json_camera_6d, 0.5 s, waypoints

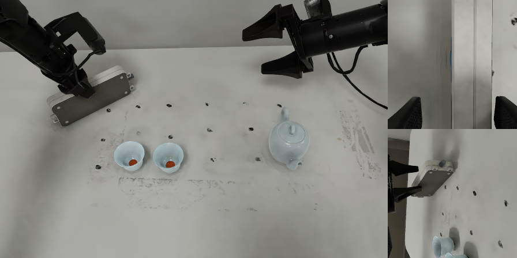R 121 -143 572, -86 12 49, 49 39 78, 100. L -228 -95 634, 28 37 89, 59 67 -46, 54. Camera 533, -1 -58 -82
{"right": {"position": [0.121, -0.143, 0.572], "rotation": [0.099, -0.913, 0.395, 0.492, 0.390, 0.778], "gripper": 0.100}, "left": {"position": [-0.228, -0.095, 0.634], "rotation": [0.762, -0.647, 0.031, 0.585, 0.667, -0.461], "gripper": 0.054}}

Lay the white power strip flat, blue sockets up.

{"right": {"position": [0.121, -0.143, 0.572], "rotation": [0.099, -0.913, 0.395, 0.492, 0.390, 0.778], "gripper": 0.100}, "left": {"position": [-0.224, -0.084, 0.641], "rotation": [0.763, -0.644, 0.047, 0.584, 0.657, -0.477], "gripper": 0.053}}
